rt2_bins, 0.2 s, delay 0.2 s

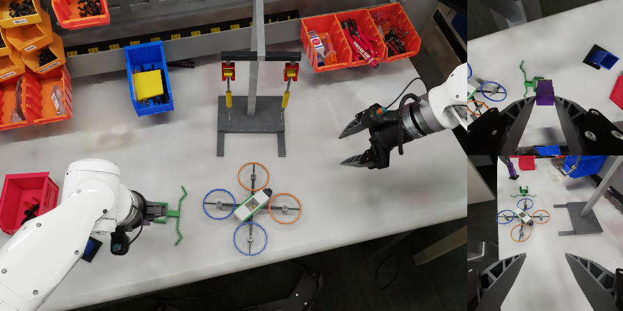R 436 -252 169, 19 58 -79, 95 -30 1, 64. L 403 227 133, 26 -4 -97, 23 97 2, 29. Camera 85 87 916, 46 -10 -88, -22 -98 0

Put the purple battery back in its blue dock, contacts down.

0 128 128 128 128 128 128 46 129 148 126 127 129 114 255
